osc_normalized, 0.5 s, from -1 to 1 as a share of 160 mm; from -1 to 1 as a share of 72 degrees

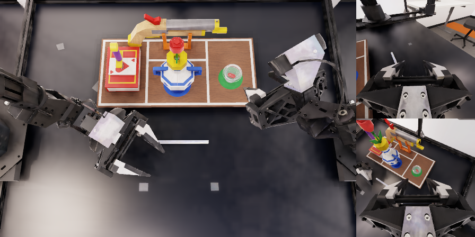R 101 -170 146, 61 37 -70, 52 -85 0, 60. L -49 60 43, -45 -78 -42, -87 50 1, 57. Camera -131 -2 693, 27 1 -96, 0 -100 -1

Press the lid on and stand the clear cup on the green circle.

done
